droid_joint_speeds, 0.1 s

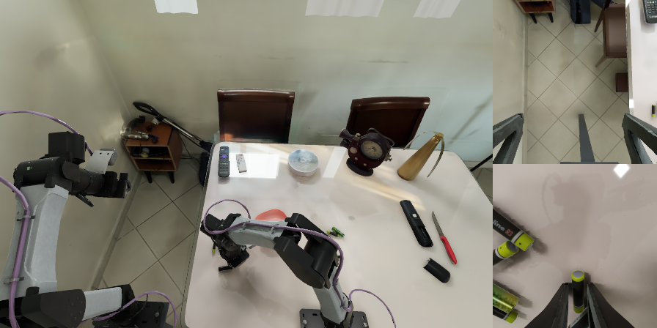R joints 60 117 76 -49 0 108, 183 6 15, 0 1 -100, -75 -67 -1, 16. L joints 13 74 90 -78 5 12, 277 356 305, 48 1 -88, -1 -100 -2, 90. Camera -109 -49 885, 64 2 -76, 4 -100 0

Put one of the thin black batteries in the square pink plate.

[-0.01, -0.07, 0.07, -0.08, -0.01, -0.01, 0.95, 0.00, 0.00, 0.00, 0.00, 0.00, 0.00, 0.00]
